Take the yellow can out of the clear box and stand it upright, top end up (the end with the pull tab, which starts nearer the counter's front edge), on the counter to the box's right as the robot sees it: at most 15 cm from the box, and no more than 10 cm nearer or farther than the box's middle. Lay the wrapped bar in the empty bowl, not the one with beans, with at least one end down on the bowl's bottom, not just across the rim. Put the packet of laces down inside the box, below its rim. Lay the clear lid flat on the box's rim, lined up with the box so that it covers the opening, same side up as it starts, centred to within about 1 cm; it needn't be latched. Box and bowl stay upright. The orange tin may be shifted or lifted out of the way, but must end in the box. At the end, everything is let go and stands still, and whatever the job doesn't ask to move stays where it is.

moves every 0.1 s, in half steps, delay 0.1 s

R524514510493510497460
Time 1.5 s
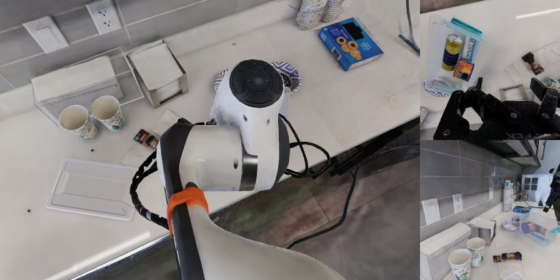C566 R509655323493597525403499475088e521558193

R549528522487520494460
R558532526485522495460
R572538536482528491468
R579540540480530489479
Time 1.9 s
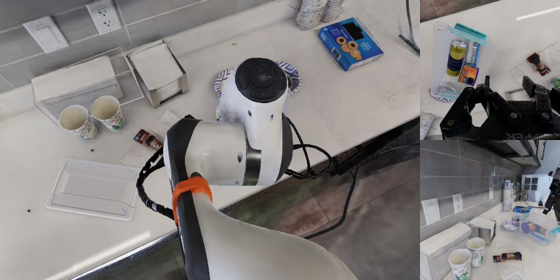C566 R513659324495597522401499483059e520557197

R570534538480528489489
R574536539478528490500
R577538541478530490500
R568532536480526491500
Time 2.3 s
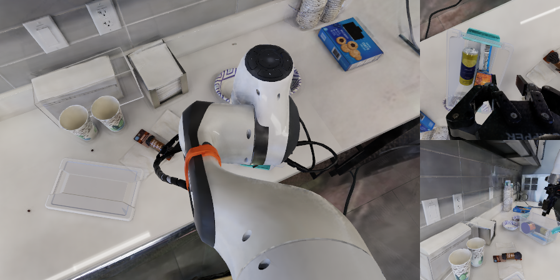C566 R523665328501599514400501497043e518556208

R565534535482524491500
R559534532484520493500
R554532529484518493500
R543522523489514494500
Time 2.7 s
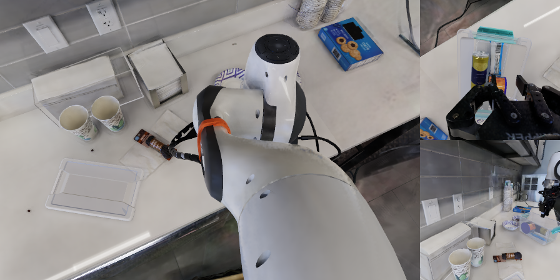C566 R531671332504600507400504506043e517556219

R538518519491512494500
R531516515491510496500
R529514513493510495500
R526512511493508495500
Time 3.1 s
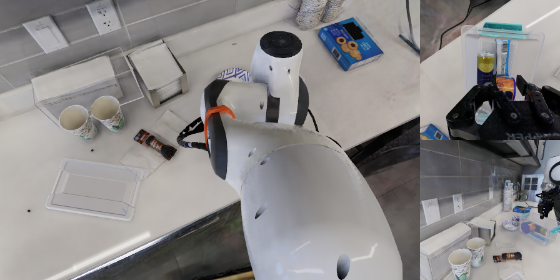C566 R536676335506600503401506512043e517557227

R526510509493508495500
R524508510493506495500
R524508510493506495500
R524508510493506495500
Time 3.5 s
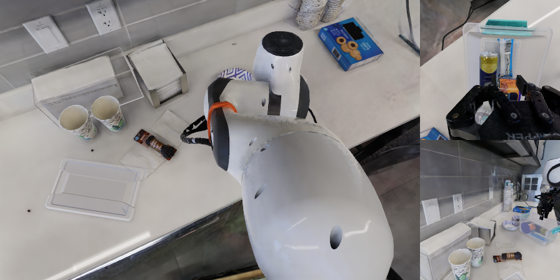C566 R538678336507600501401507515043e517558230

R520504507495506497500
R517498505495504497500
R513494504
R511492502
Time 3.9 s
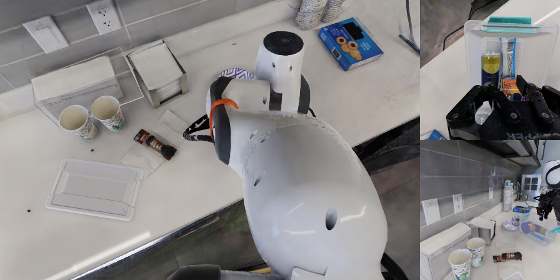C566 R539680337507600499402507516043e517558232

R511492502
R510494500
R508494501
R506496501
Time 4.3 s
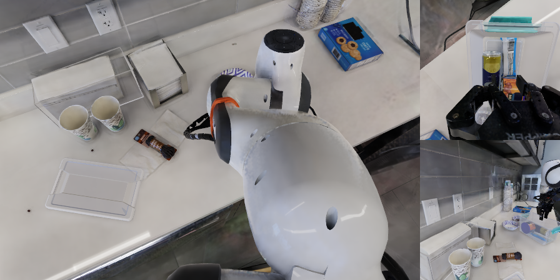C566 R540679337508600499402508517043e517558233

hold
hold
hold
hold
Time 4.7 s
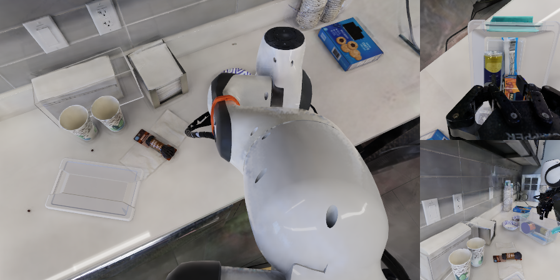C566 R541679337508600498402509517043e517558233

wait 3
R498520476498500500500
R494540454496500499500
R493550442
R490562433496500499500
R488566433498500498500
R489558441
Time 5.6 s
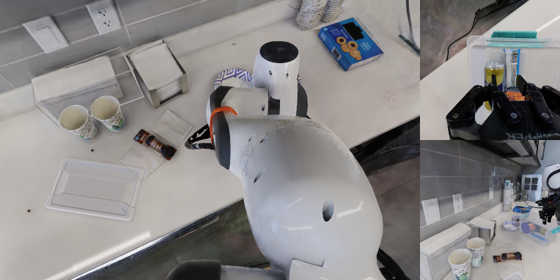C566 R540686329509599492402511517043e517559233

R490564459
R493572475504500501500
R496578491
R499582504
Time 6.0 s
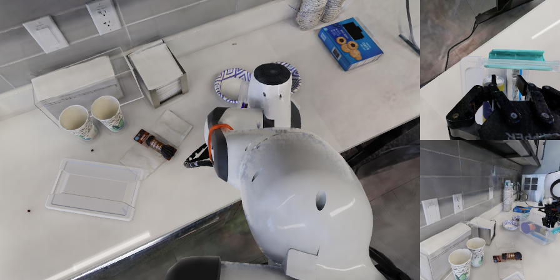C566 R539695323510599491402511517043e517559235

R502562520
R501540530
R504518542504502501500
R503504548507502503500
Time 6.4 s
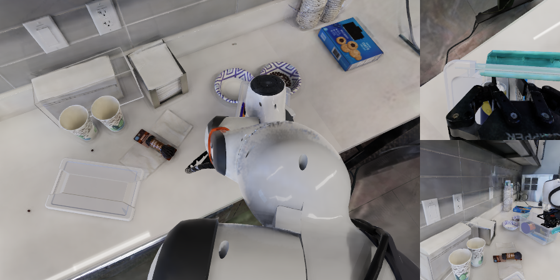C566 R540704324511599490402512516043e517561242

R499500539507502503500
R497502527505502503500
R486500511505502513500
R474498501507500525500
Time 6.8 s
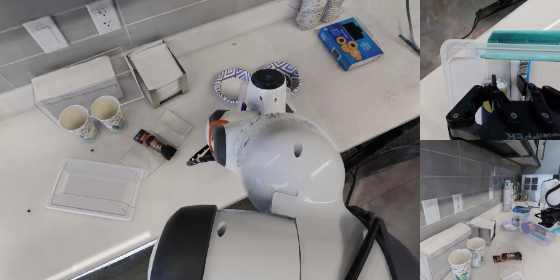C566 R541704328511599491402512517043e517563244

R478498500506498523500
R477496494506498523500
R474494493506498523500
R472492489508498523500
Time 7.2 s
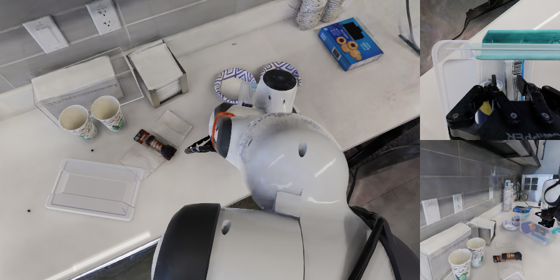C566 R538704329501600493402502519043e517563245

R473490485506496523500
R472488481506496523500
R471488477507498525500
R476486478506498521500
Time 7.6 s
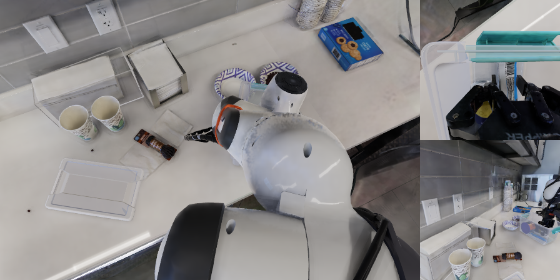C566 R536704328491599494402492519043e518563244

R480486481507498515500
R485486483506498509500
R487488484505498507500
R489488484505498505500
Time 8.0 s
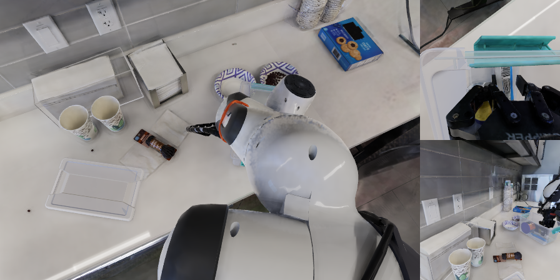C566 R534704328485599495403486518043e519562244

R489488486505498505500
R492488487
R494490491
R497494496
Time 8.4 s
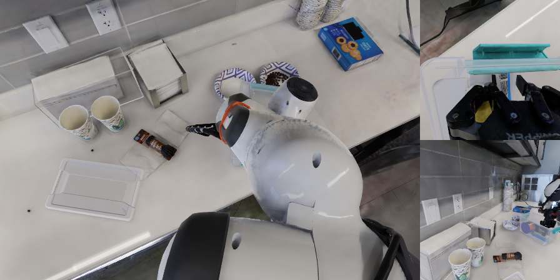C566 R533703326483599496403484518043e519562242

hold
R501504504
R501506506
R503506506
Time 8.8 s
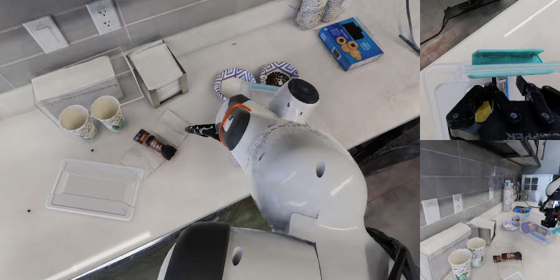C566 R533701325483598497403483517043e519561240

R503506506
R503506506
R503506504
R503506504
R503506504
R500506502
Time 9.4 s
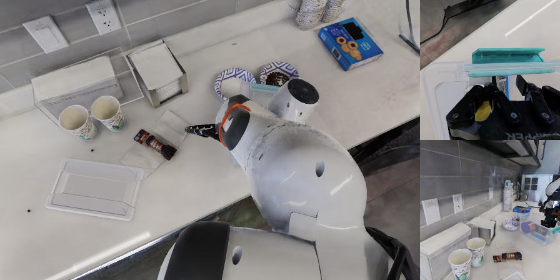C566 R533702326483599498403484517043e519561240

R500504502
hold
R501498504
R499498504
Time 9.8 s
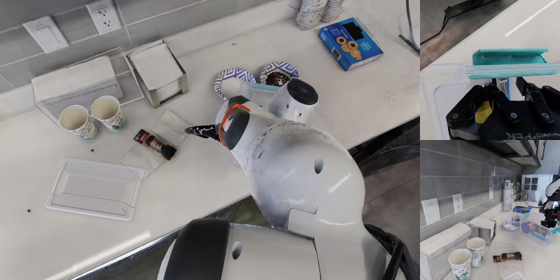C566 R533702325483599497403484517043e519561241

R499498504
R499498504
R499498504
hold
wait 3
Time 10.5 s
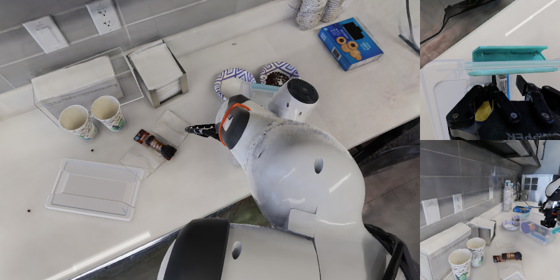C566 R533702326483599498403484517043e519561241

hold
R500514498
R502526498498498498500
R504530497
R502532502
R503530504
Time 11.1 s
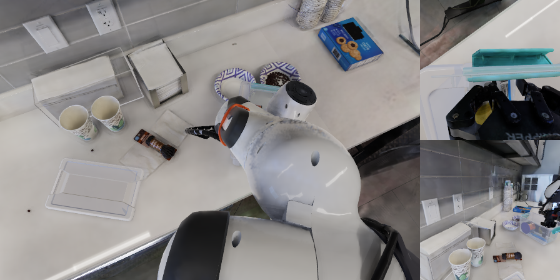C566 R533705325483599496403484517043e519562243

R501526504502498502500
R499518504
R499516504
R499516504
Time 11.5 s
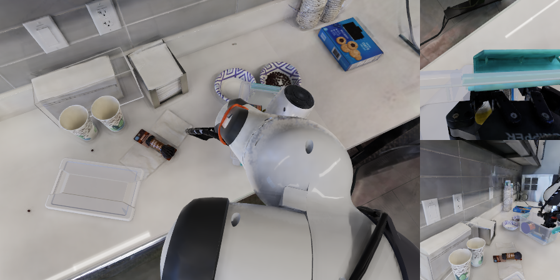C566 R533709325483598496403484517043e519563246

R499518504503498504500
R498514502
R500510502
R502506502
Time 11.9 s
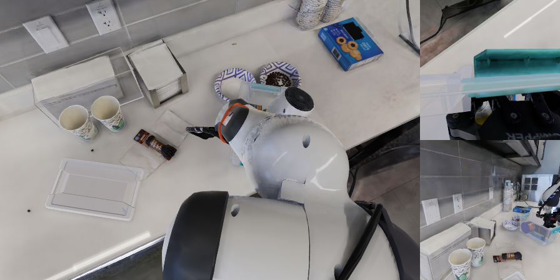C566 R532711326481598496403482517043e519564247

R502504502
R502502502
hold
hold
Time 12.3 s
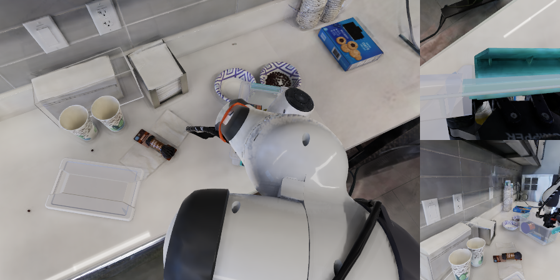C566 R532711326481598497403482517043e519565248

hold
hold
hold
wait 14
R502500498500500500460
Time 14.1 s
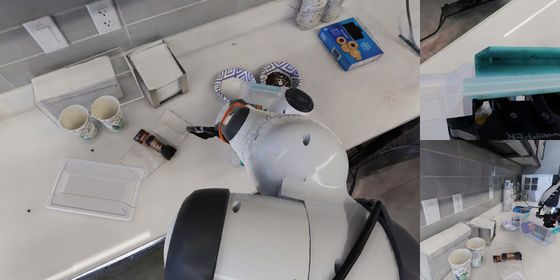C566 R532711326481598497403482516043e519565248

R502500498500500500460
R502500498500500500460
R500500498500500500464
R500500498500500500464
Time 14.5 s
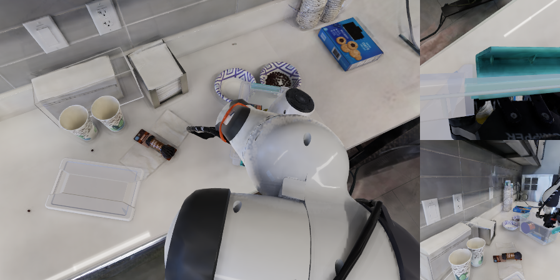C566 R533711326481598497403482516037e519565248

R500500498500500500464
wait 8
R500496498
R500492498498500498490
R502486498494500499490
R503480495490498500490
R505472493484498501490
R507466493478498502490
R506462497474498505490
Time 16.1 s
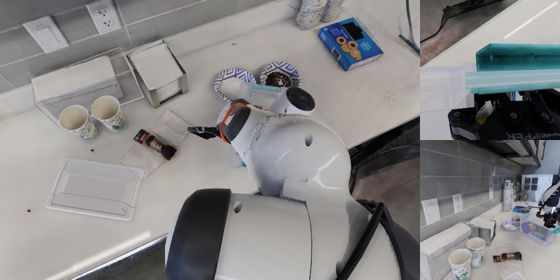C566 R533711325481598494403482515036e519564248

R504458501474498503490
R505460505472498503490
R505462507472498503490
R505466507470498501490
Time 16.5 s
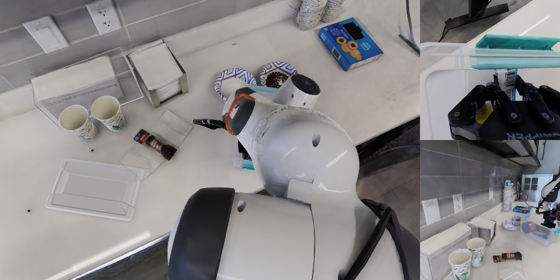C566 R533706323478596484403480515036e520565248

R508470509470496501490
R508472509470496501490
R508472511469496500490
R510468510471498499490
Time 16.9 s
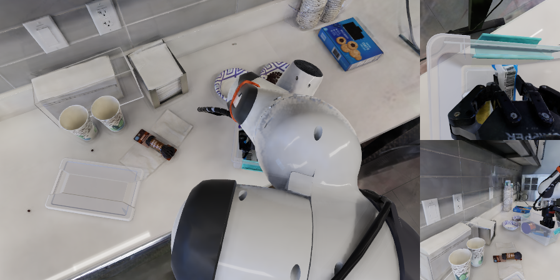C566 R533702323475593473403479515036e520566250

R510466512473498499490
R509454515477498498490
R509444517481498497490
R507428517487500494490
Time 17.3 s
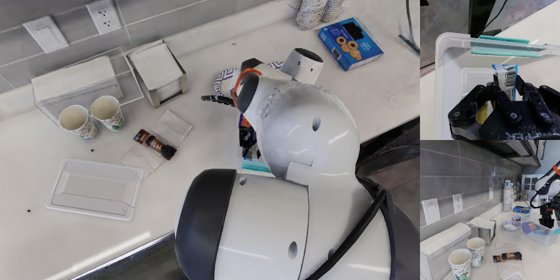C566 R532698323473589464404478515036e521567253

R505414517493502493490
R504398520508510490490
R504384522524518489490
R501376526534528488490
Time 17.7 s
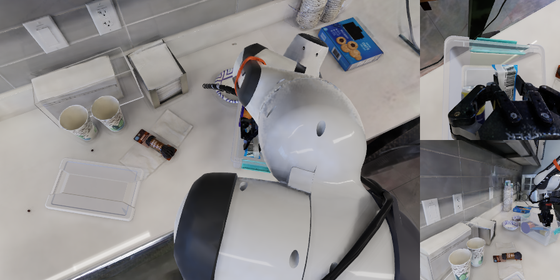C566 R533689326473590465404478517036e520566250

R495378529540534486490
R483402538535544490490
R472424546527550493490
R466456559515554495490
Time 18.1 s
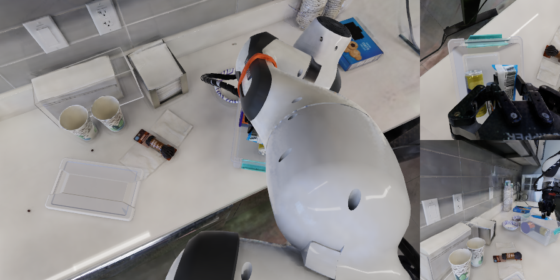C566 R533673332474596487406479528036e519560237

R462478572508556497490
R460492583502558500490
R460498591500560500490
R463500598498560500490
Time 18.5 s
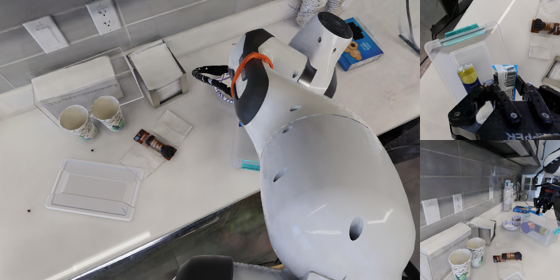C566 R529670341473596500417477551036e518559233

R465500606498558500490
R465500610498558500490
R463500610498558500490
R463498610498560502490
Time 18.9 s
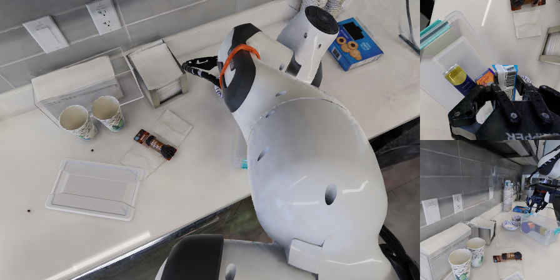C566 R526670351473596507433476571036e518560238

R461498611498560502490
R461498611498558502490
R459498611498558502490
R459500611498558502490
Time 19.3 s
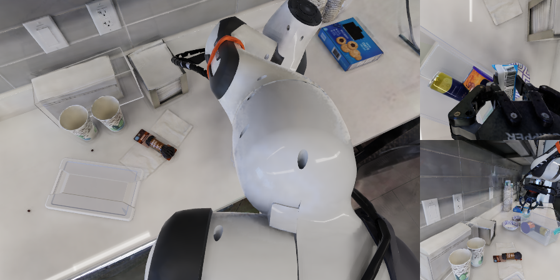C566 R522671365476596516460476588036e516563245

R459500611498560502490
R461502611498560502490
R463502610498558502490
R469502605498554500490
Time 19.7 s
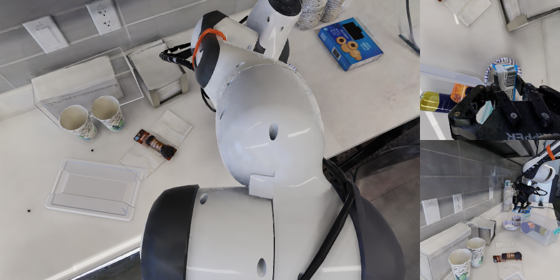C566 R517671377480595522488475596036e514567252

R473502596498548498490
R477500586497542496490
R484498566497530496490
R484498558499524496490
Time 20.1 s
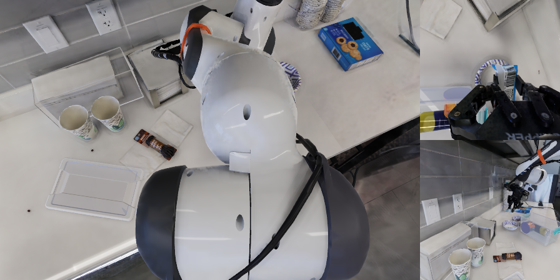C566 R514672388484595526511475596036e511571259

R487496551499522496490
R486496547499520496490
R486496545499518496490
R486496543499516496490
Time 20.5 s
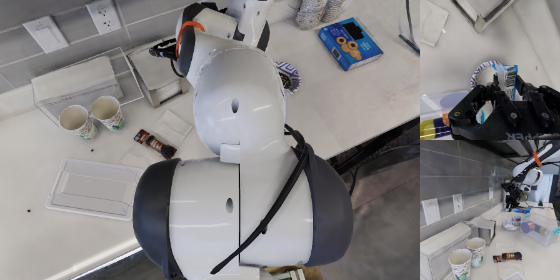C566 R513672392486595528521476595036e509573262

R485498541499516496490
R485498541499516496490
R485498537499514496490
R486496533499510496490
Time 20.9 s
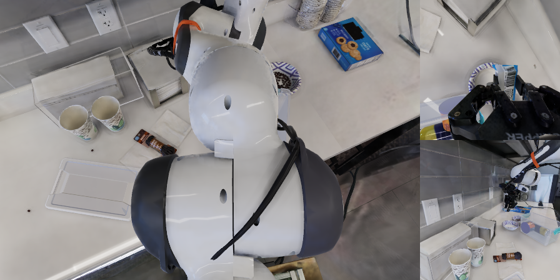C566 R512673395488595528527476593036e508575263

R489496526499506496490
R490494522499504494490
R491494520499504494490
R489494518
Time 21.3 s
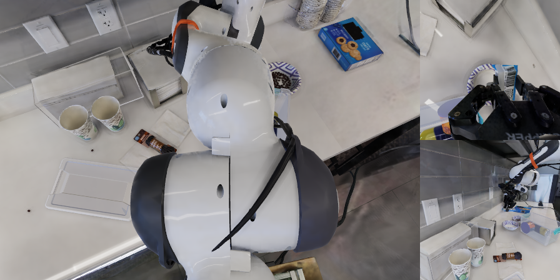C566 R512673397489595529529475592036e508576265

R488496514
R492500510
hold
R504502497
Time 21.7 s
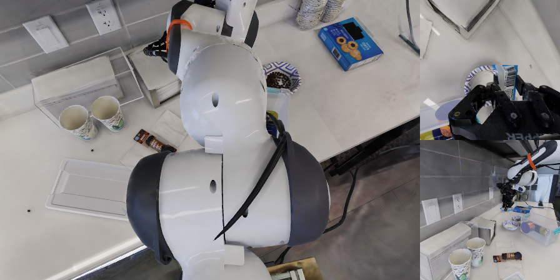C566 R510672399491595530530474592036e506577266

R503500495
R503498493
R499498496
R499498496
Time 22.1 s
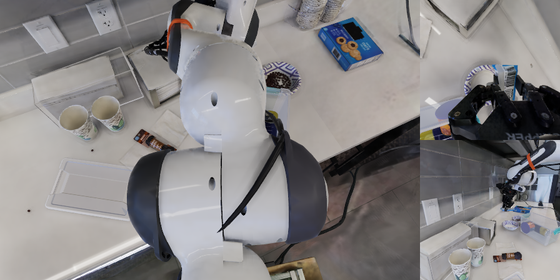C566 R511672399491595529530475592036e506578266

R497498496
R499498496
R499498496
R499498496
R499498496
R499498496
R499498496
R499498496
R499498496
R499498496
R499498496
R499498496
R499500496
R499502496
R499502496
hold
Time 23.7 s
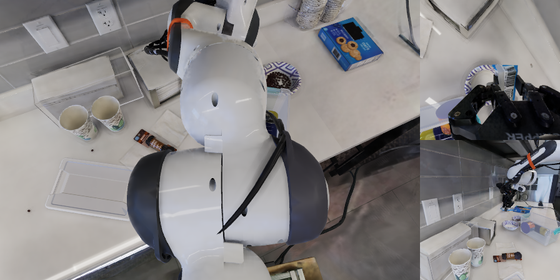C566 R511672399491595528530475592036e506577266

hold
hold
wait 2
R496524501498494513490
R493548497498488525490
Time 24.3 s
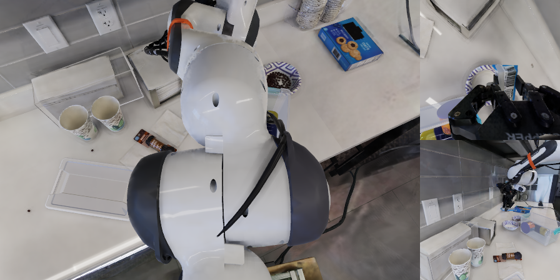C566 R510672399490595528530476592036e507577266

R493568495497486537490
R498582498497484541490
R499588504497486537490
R496590511498488533490
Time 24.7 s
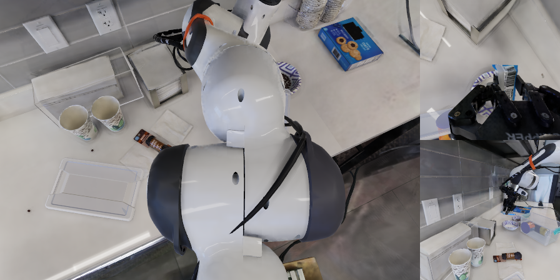C566 R509679396475593526527481595036e511578267

R491568516500492522490
R490558522501496514490
R489550526500498510490
R491544526501500506490
